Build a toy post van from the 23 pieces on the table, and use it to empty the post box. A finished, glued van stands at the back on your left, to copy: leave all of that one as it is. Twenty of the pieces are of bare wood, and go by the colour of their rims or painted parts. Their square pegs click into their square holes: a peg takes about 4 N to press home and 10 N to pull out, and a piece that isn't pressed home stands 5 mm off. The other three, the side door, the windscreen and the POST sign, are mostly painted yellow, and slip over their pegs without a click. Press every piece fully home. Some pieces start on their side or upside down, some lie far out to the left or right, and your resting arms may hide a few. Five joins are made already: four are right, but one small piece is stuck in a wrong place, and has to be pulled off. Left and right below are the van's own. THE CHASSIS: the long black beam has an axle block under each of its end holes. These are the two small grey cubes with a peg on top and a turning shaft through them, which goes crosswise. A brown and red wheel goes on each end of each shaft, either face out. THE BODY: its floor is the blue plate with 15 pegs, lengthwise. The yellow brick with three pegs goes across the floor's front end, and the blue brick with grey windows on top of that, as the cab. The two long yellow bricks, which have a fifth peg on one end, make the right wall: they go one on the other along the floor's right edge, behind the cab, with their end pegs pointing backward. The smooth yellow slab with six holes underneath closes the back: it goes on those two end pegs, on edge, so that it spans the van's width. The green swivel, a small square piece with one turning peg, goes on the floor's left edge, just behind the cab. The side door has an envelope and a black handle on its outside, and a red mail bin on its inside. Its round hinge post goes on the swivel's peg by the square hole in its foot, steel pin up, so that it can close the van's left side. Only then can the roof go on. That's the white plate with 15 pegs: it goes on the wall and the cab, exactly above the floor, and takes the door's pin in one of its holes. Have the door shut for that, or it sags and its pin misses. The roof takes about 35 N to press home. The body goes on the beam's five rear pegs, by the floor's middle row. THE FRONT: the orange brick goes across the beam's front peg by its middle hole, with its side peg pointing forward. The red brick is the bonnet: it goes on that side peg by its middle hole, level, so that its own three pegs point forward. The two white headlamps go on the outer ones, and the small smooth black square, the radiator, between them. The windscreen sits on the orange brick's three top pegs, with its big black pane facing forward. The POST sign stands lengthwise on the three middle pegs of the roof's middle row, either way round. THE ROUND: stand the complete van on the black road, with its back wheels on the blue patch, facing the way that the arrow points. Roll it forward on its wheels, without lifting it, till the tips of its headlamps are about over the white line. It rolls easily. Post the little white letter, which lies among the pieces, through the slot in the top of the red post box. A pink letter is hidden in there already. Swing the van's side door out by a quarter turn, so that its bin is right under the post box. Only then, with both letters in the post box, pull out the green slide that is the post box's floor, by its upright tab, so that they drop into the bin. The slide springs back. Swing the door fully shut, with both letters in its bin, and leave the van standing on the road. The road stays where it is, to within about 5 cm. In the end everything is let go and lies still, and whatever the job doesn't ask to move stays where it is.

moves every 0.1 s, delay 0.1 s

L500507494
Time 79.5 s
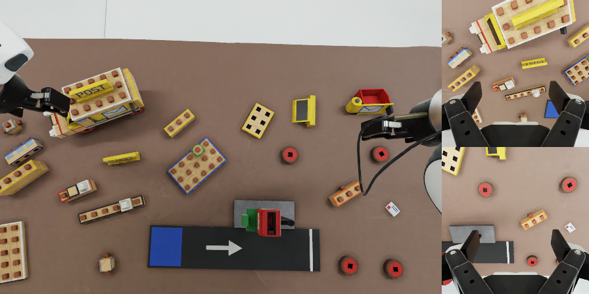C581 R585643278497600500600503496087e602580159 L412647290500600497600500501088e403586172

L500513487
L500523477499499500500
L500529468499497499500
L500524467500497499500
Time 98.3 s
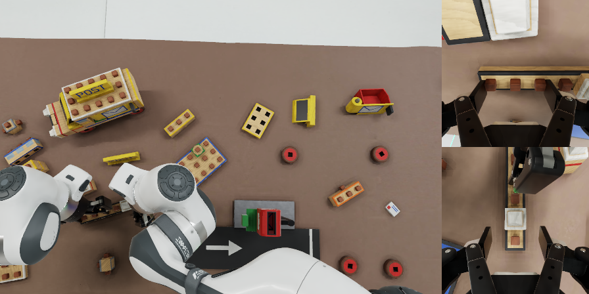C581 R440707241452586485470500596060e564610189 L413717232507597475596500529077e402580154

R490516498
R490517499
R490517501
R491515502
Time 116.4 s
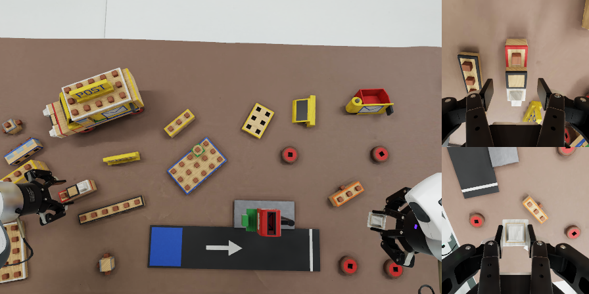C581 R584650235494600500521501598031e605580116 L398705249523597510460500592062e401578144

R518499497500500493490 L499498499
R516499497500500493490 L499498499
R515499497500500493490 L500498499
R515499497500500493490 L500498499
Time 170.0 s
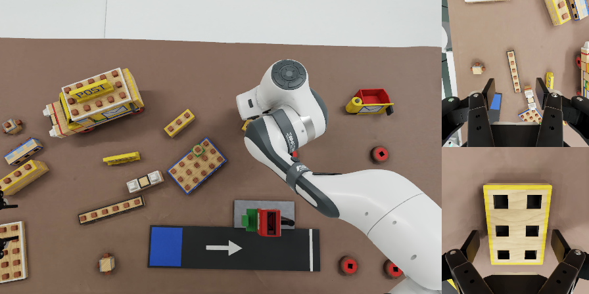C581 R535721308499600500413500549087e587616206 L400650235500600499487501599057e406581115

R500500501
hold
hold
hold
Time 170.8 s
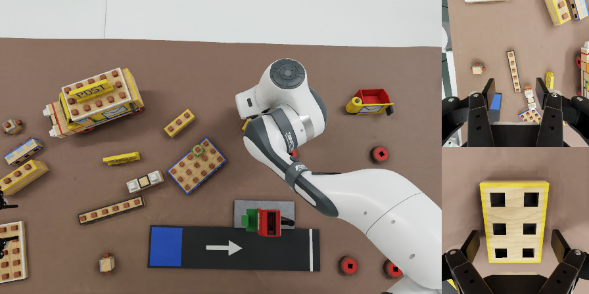C581 R535721308500600500413500549087e587617206 L400650235500600499487501599057e406581115

hold
R500499499500500500460
R500499500500500500460
R500499500500500500460
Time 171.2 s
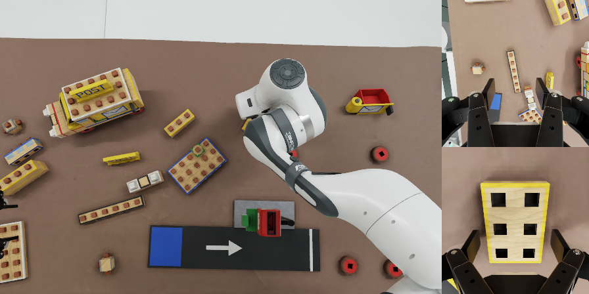C581 R535721308500600500413500549078e587617206 L400650235500600499487501599057e406581115

R500499500500500500460
R500499500500500500460
R500499500500500500460
R500499500500500500460
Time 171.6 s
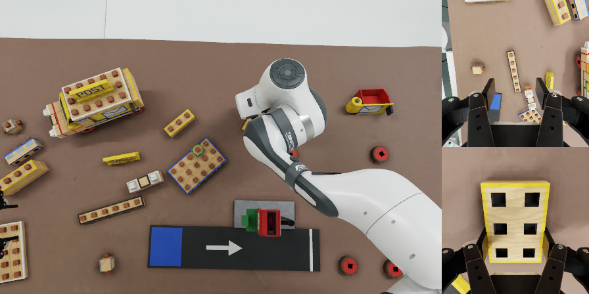C581 R535721308500600500413500549064e587617206 L400650235500600499487501599057e406581115

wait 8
R500492499
R500483499
R498473490
R496465480500498500490
R493470465500497500490
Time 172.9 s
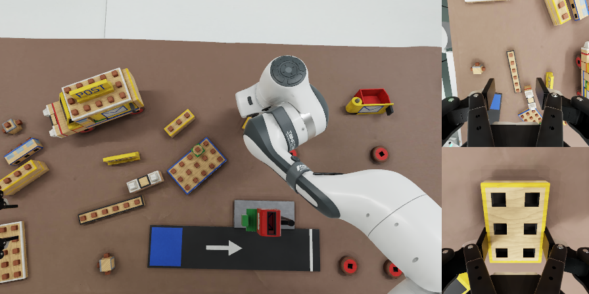C581 R534716308501600500412500548064e587614204 L400650235500600499487501599057e406581115

R492479452499496501490
R494489447499496501490
R495500447500496501490
R497507451500497502490
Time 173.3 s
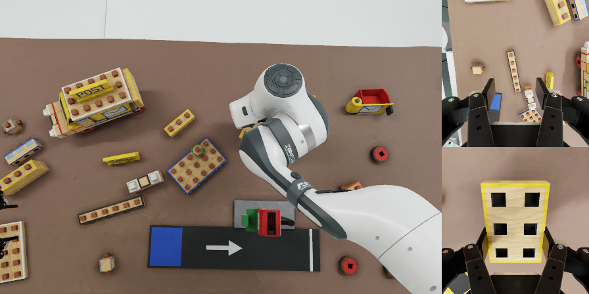C581 R531710298502600500411502545064e587607199 L400650235500600499487501599057e406581115

R499510458
R501514468
R501516477
R501515484
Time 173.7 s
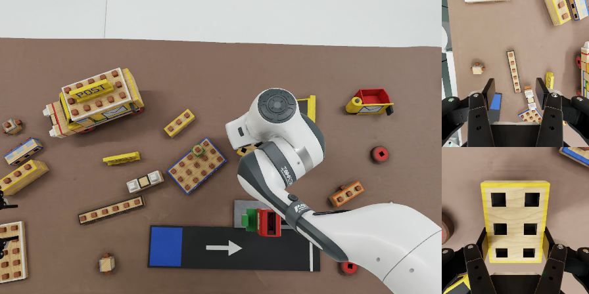C581 R530713288502600500409502542064e587602194 L400650235500600499487501599057e406581115

R501514489
R501512493
R502511495
R502508497
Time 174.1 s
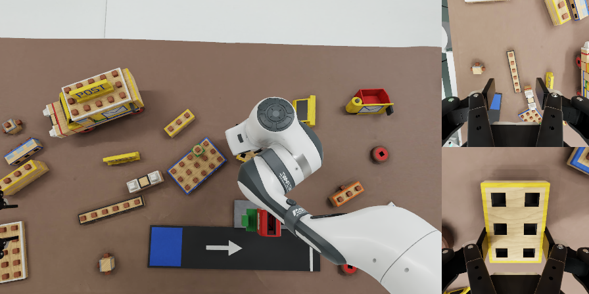C581 R529717285502600499409502542064e587602194 L400650235500600499487501599057e406581115

R502509498
R501511499
R501510499
R501511500
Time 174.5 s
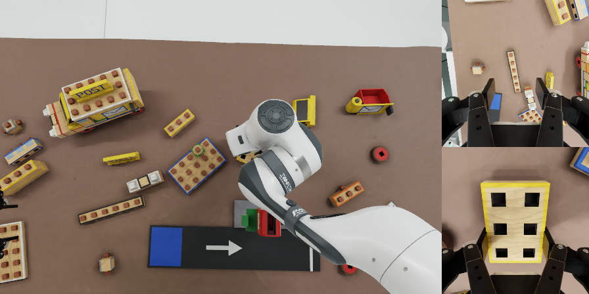C581 R530718285502600499409502542064e588602194 L400650235500600499487501599057e406581115

R501511500
R501509501
R502508501
R502507501
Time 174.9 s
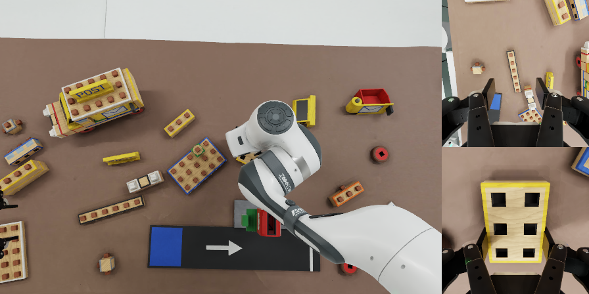C581 R529720284501600499409502542064e588602194 L400650235500600499487501599057e406581115

R502506501
R502506501
R502505500
R501503500
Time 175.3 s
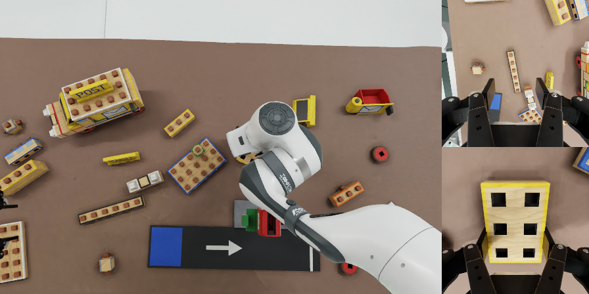C581 R530721285501600500410501543064e588602195 L400650235500600499487501599057e406581115

hold
hold
hold
hold
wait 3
